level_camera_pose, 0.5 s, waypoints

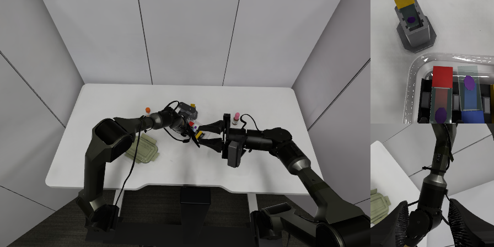R 52 572 342, -96 17 21, -5 -87 48, 38. L -2 855 539, 23 91 34, 81 1 -58, 23. Camera 910, 0 83 56, 100 0 0
R513643335404517521495413548038 L499714385523591534581501442023

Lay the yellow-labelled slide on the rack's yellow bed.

R509631345404495527518415549038 L498705384523592533582501442023
